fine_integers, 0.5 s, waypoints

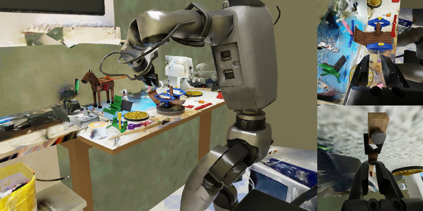R 261 -342 15, 49 20 -85, -36 93 1, 12. L 221 127 120, 15 -70 -70, -98 -21 1, 22. Camera -363 749 302, 64 -71 -29, -74 -67 0
26065,-34245,1484,-4746,25448,1444,1201,22093,12693,12005,19545,-15746,8207,2172

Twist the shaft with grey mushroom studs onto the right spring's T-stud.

27269,-23213,17764,-117,26332,3875,0,22088,12667,12010,19539,-15743,8204,2156
